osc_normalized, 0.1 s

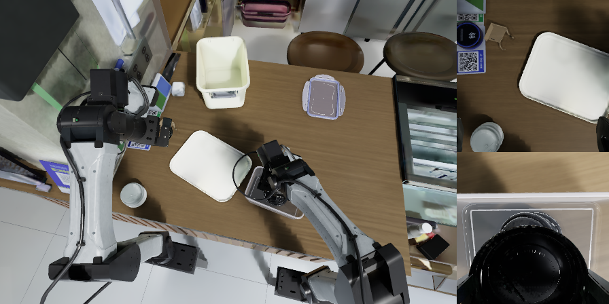R 260 -85 110, 25 -5 -97, -18 -98 0, 73. L 273 277 320, 49 1 -87, 1 -100 -1, 98. Camera -11 -10 873, 42 13 -90, 22 -98 -4

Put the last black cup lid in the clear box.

[-0.008, 0.007, -0.076, 0.000, 0.000, 0.000, -0.36, 0.000, 0.000, 0.000, 0.000, 0.000, 0.000, -0.99]
